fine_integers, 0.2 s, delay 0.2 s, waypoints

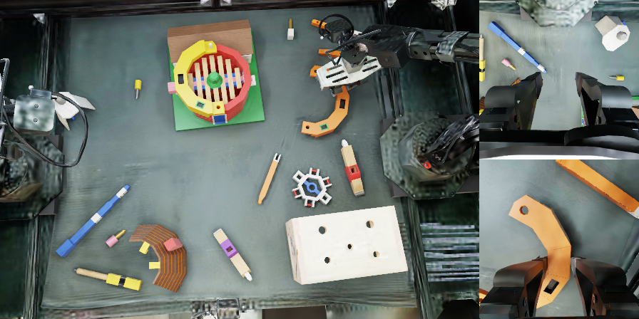R 175 -292 27, 0 0 -100, 30 -95 0, 27. L 5 331 277, 1 -3 -100, 100 1 1, 38. Camera -191 -26 901, 23 -2 -97, -5 -100 0
17479,-29244,2669,31050,4777,47,2732,521,33113,27665,21848,22140,-242,3830

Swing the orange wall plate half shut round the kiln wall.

17563,-29244,3557,31060,4886,26,0,511,33144,27737,21868,22215,-228,3925
